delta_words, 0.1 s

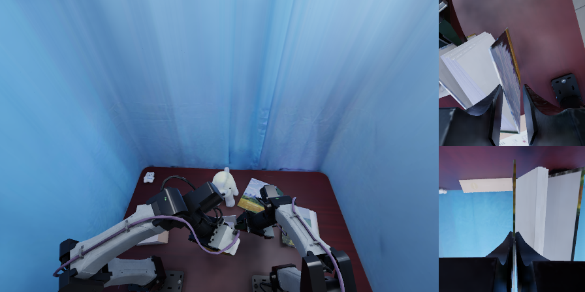R 43 746 276, -71 70 -7, 5 -4 -100, 2. L -31 646 206, 49 86 -15, -44 10 -89, 25. Camera 881, -1 72 69, 100 1 0

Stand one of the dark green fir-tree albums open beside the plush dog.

R right 0 close 2 L left 6 down 2 near 9 tipnear 3 cw 1 tipleft 1 open 1
